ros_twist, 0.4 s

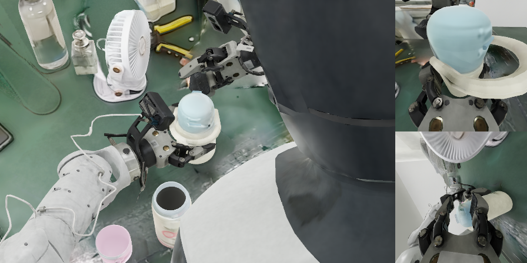R 496 -37 160, 17 91 -38, -7 -37 -93, 45. L 435 -33 78, 18 -98 -11, -98 -18 2, 87. Camera -129 202 1080, 48 -20 -86, -38 -92 0

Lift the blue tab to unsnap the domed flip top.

right_twist: {linear: {x: 0.002, y: -0.002, z: 0.018}, angular: {x: 0.00, y: -0.01, z: -0.01}}
right_gripper: {position: 0.045}
left_twist: {linear: {x: 0.000, y: 0.000, z: 0.000}, angular: {x: 0.00, y: 0.00, z: 0.00}}
left_gripper: {position: 0.046}
